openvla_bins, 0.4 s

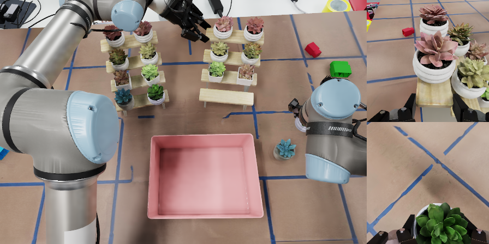R 382 -1 734, 31 14 94, 69 65 -32, 62. L 81 -306 818, 79 35 51, -14 91 -40, 51. Camera 802, -4 -41 -91

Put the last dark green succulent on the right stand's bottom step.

40 96 150 126 104 75 65 128 128 128 128 128 128 33
